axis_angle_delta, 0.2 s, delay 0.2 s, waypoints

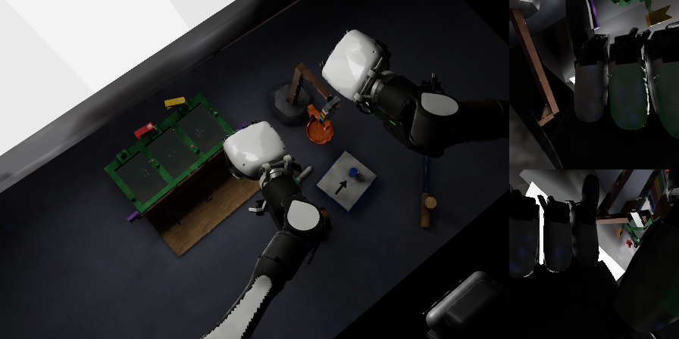R 450 -204 227, 0 0 -100, -100 -1 0, 70, tips 26 122 72, 30 27 78, 19 75 5, 35 73 -7, 50 72 -24. L 476 -5 95, 10 -52 -85, 99 0 11, 50, tips 37 -116 67, 38 -41 71, 19 -76 8, 34 -74 -5, 46 -74 -24. Camera 274 178 1218, 17 -14 -97, -62 -78 0

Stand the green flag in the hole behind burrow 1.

right position: 0.0 0.1 0.0; rotation: 0.47 -0.36 0.80 0.8; gripper: 7.5; thumb: 0.0 -0.1 0.0; index: 0.0 0.1 0.0
left position: -1.7 -1.8 -2.7; rotation: -0.93 0.17 0.33 9.4; gripper: 5.6; thumb: 0.0 0.0 0.0; index: 0.0 0.0 0.0
